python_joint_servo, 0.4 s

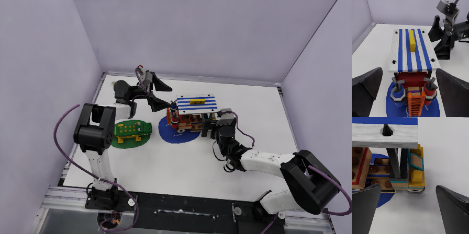R joints 38 86 30 39 28 8, 353 -115 127, 95 16 -27, 16 -99 -2, 87. L joints -6 112 62 78 78 -28, 401 100 247, 9 -99 8, -100 -9 0, 89. Camera -135 50 882, 56 2 -83, 7 -100 3
right.servo_j([0.664, 1.506, 0.521, 0.677, 0.489, 0.136])
right.gripper.move(0.087)
left.servo_j([-0.111, 1.948, 1.083, 1.363, 1.366, -0.481])
left.gripper.move(0.089)

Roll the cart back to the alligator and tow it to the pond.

right.servo_j([0.626, 1.674, 0.567, 0.814, 0.446, 0.118])
left.gripper.move(0.090)
